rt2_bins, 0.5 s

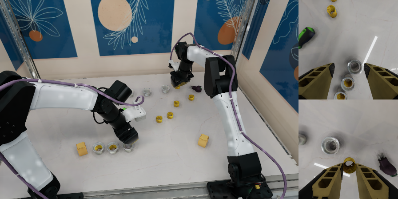R 552 -209 58, 30 10 -95, 35 -94 1, 26. L 232 50 75, 19 -37 -91, -92 -40 -3, 68. Camera -297 19 676, 77 -7 -64, -9 -100 0

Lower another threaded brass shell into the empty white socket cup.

0 86 158 142 128 129 148 194 180 145 130 128 129 163 68
